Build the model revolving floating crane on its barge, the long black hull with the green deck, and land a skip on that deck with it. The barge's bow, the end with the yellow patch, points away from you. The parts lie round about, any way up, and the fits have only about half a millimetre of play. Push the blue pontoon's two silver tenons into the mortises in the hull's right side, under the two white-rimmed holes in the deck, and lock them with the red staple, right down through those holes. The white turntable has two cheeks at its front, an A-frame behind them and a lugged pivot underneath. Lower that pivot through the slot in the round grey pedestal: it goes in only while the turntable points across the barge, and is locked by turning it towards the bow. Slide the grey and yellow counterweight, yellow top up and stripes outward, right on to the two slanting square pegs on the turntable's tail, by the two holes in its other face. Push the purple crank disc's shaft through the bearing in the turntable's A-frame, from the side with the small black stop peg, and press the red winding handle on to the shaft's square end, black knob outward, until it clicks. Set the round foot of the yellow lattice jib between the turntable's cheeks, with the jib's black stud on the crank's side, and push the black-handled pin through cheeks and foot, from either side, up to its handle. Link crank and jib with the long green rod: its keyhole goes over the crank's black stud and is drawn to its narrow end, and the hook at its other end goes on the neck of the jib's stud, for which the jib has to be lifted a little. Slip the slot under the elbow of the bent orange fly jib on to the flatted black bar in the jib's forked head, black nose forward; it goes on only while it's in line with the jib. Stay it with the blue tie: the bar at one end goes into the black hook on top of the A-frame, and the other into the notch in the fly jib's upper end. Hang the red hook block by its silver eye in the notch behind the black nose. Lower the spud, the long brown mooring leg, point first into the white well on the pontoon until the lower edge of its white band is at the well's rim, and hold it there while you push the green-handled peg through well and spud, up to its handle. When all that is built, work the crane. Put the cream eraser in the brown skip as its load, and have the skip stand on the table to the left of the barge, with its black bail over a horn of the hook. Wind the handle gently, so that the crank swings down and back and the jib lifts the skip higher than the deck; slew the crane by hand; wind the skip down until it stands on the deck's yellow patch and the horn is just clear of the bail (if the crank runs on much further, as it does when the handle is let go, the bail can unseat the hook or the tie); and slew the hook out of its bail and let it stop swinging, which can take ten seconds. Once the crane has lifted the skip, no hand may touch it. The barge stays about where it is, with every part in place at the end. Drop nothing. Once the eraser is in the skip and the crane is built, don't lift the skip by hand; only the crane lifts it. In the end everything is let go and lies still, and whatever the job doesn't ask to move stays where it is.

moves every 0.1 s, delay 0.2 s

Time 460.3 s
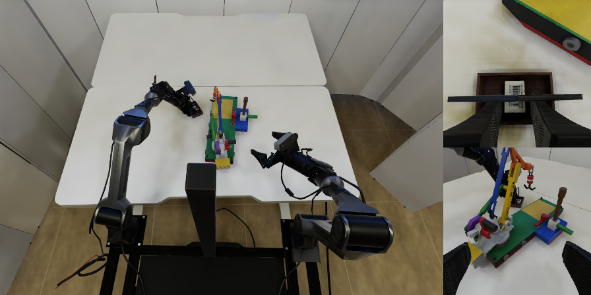C560 R542691367439535571577505563099 L471739436548585524548498412028

R538508544485534513494 L488446481506506483540
R539513540483535513494 L491443479509507477540
R538518532481534513486 L491444480512506476540
R536523525480533513488 L492445482515505478538
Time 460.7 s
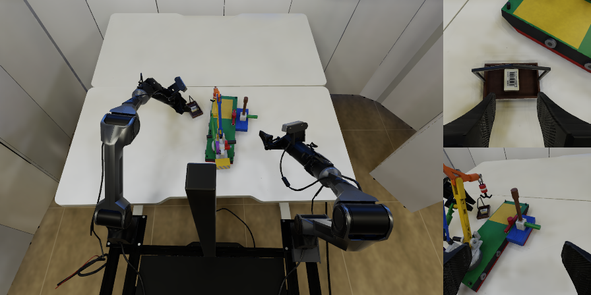C560 R554692381463539584593523530094 L466725431561575526545495411062

R531527516478532514483 L493453486514504483524
R527529509476530514488 L495461488513503487509
R519529500475527514484 L499474492508502492500
R513529494474526515489 L502484494504502496500
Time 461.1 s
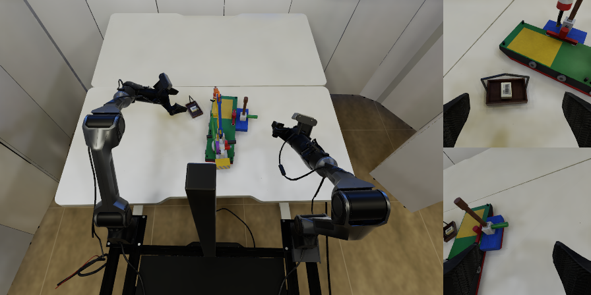C560 R564699386485553584592538492074 L462713427574558533543497410099

R502527487473524518484 L503489496502502498500
R494525483472522520488 L504491495501503498500
R482519479472518522484 L504491495501502498500
R473514477472515524489 L504491496501502498500
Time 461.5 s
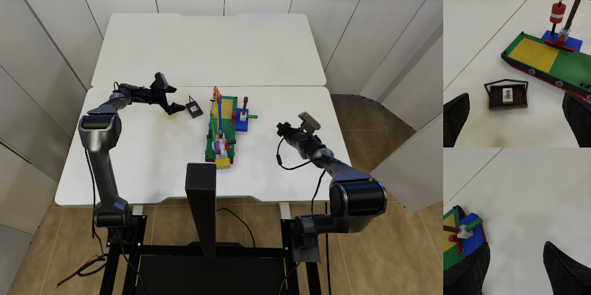C560 R568707384497573569576547454053 L461709427576554536543500410099

R463506476473512526485 L503493497
R456500476474511528489 L502495498
R449490478476509530495 L501497499
R445483479477508532500
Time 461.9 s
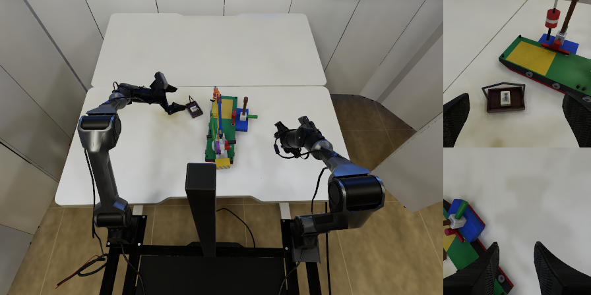C560 R560710376485587547551547428033 L462708426578553535541499409099

R442475482478507533500
R441470484479506534500
R445470489482504531500
R449473492485503528500
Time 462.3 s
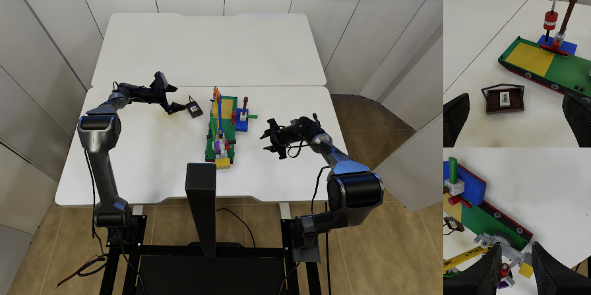C560 R542704371458586529527543414031 L462707425578552535541500409099

R457488498489502519500
R463502502493502512500
R477506503496501506500
R488505504498501503500
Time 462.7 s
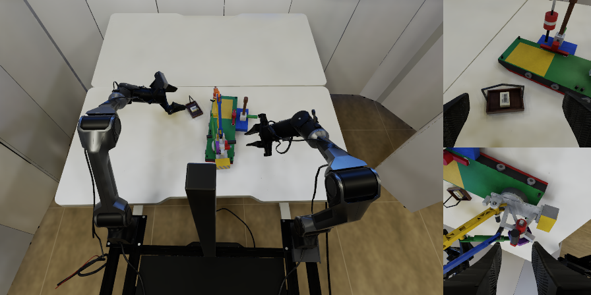C560 R527697369436574521512536408031 L462707425578552535541500409099

R496503504
R498502503
R499502503
R499502503
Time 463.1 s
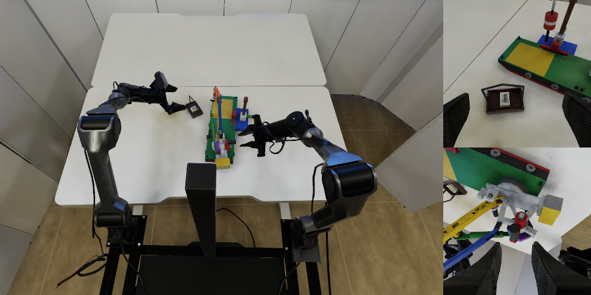C560 R523698369434572519510534407031 L462707425578552535541500409099

R499501502
hold
hold
hold
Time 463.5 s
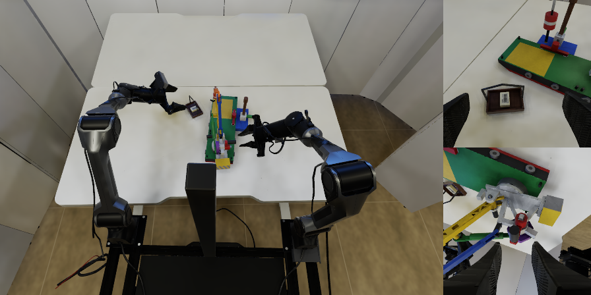C560 R523699369434572519510533406031 L462707425578552535541500409099

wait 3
R494506502
R489512503
R489512503
R490511502
R491510502
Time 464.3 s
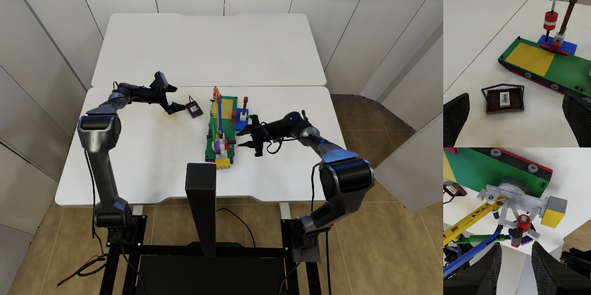C560 R520701371433572519510534406031 L462707425578552535541500409099

R492510501
R493509501
R494507500
R494506500
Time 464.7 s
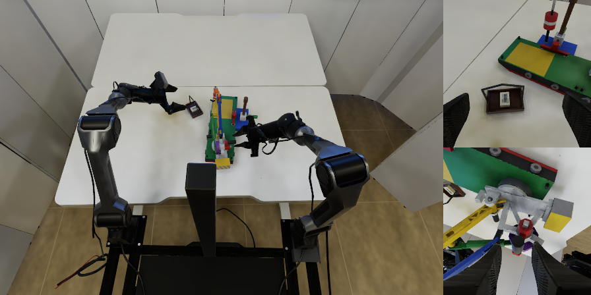C560 R518704372433572519510534406031 L462707425578552535541500409099

R494506500
R494506500
R496504500
R498502500
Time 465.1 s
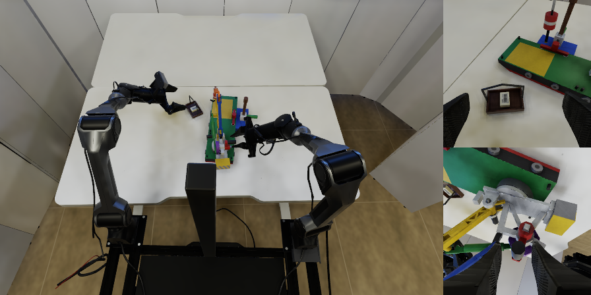C560 R516706372434572519510534406031 L462707425578552535541500409099

R499501499501500500480
R499500499501500500480
R499500498500499500490
R500500498
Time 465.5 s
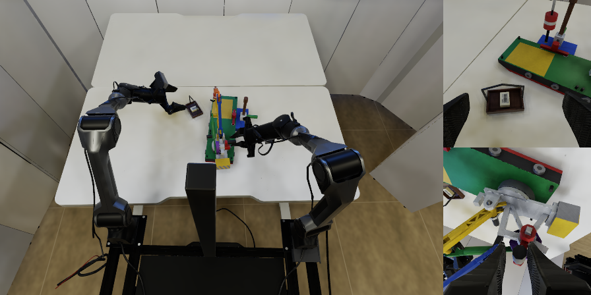C560 R515707373434572520509535407018 L462707425578552535541500409099

R500500498
hold
R500500499500500500507
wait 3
R501500499
R501500499
R502500498499499500500
R502500497
R502501495499497500500
R502501494499496500500
R503501493499496500500
